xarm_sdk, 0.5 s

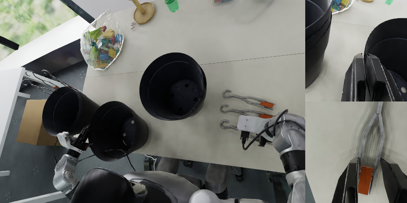R 210 -254 18, -11 29 -95, 98 -14 -15, 24. L 167 365 174, 92 -4 -38, 3 -98 18, 3. Camera 155 -204 718, 20 46 -87, 13 -89 -44
right.set_servo_cartesian([209.8, -254.0, 18.3, -170.8, -15.4, 79.6])
right.set_gripper_position(252)
left.set_servo_cartesian([167.0, 364.7, 173.6, 154.9, -65.3, 24.7])
left.set_gripper_position(35)

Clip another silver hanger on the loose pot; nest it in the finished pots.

right.set_servo_cartesian([218.0, -215.2, 53.1, -166.5, -35.4, 84.2])
right.set_gripper_position(0)
left.set_servo_cartesian([167.1, 364.8, 173.8, 154.9, -65.4, 24.7])
left.set_gripper_position(0)
